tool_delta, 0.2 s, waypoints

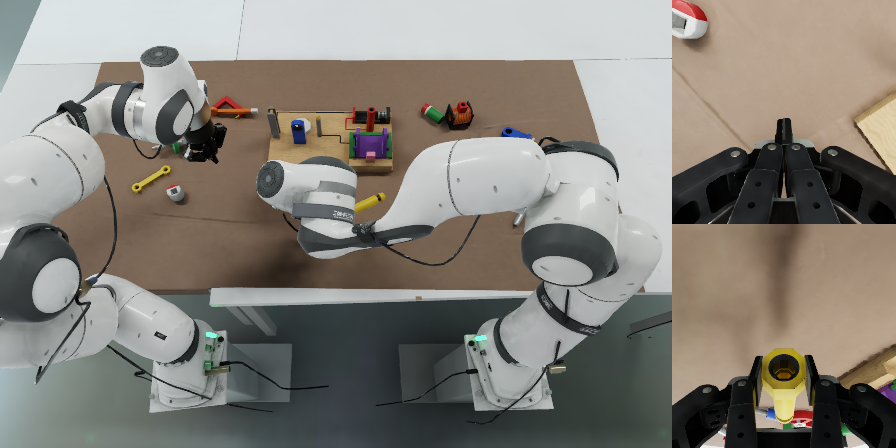R -3 947 463, 38 90 21, -48 0 88, 37. L -338 906 610, 1 100 1, 66 -1 75, 1. Camera 1049, -2 91 42, 100 2 0

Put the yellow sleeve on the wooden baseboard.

R537542513488500476463 L500500500500500500499
